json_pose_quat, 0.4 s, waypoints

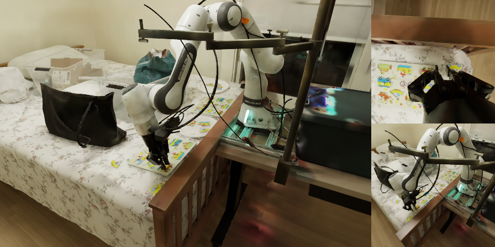R 211 553 84, -32 -9 -94, -9 99 -6, 28. Camera -228 1201 718, 41 -77 -49, -88 -47 0
{"arm": {"position": [0.211, 0.553, 0.084], "rotation": [0.165, 0.039, -0.985, 0.038], "gripper": 0.028}}

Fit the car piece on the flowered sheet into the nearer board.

{"arm": {"position": [0.216, 0.618, 0.061], "rotation": [0.192, 0.157, -0.965, 0.080]}}
